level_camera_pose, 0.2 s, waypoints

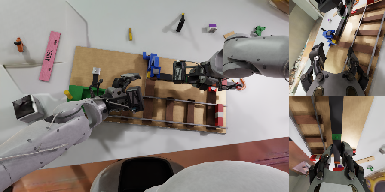R 289 779 251, -14 99 2, 8 -1 100, 24. L 81 742 212, 77 35 54, 31 54 -78, 71. Camera 868, 13 96 24, 99 -14 0
R572695313486599502508499600024 L520685303577535554531554422071

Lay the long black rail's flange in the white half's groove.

R572695313486599501508500600021
